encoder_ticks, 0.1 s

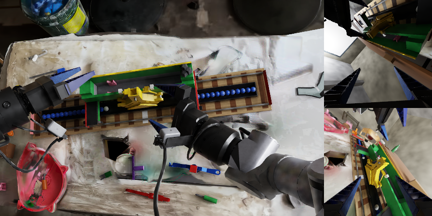R joints -39 -44 91 -71 127 41 46, 361 -49 97, 49 84 -22, 72 -25 65, 103. L joints -19 62 -47 -104 -24 -7 154, 411 104 208, 55 -73 -41, 39 66 -65, 103. Camera 142 -205 855, 26 17 -95, 3 -99 -17
1610,1543,3082,1246,3496,2515,2570,103,1827,2749,1512,864,1775,1966,3805,103

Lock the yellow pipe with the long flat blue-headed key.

1610,1543,3082,1246,3496,2515,2571,103,1832,2744,1518,865,1763,1970,3787,103
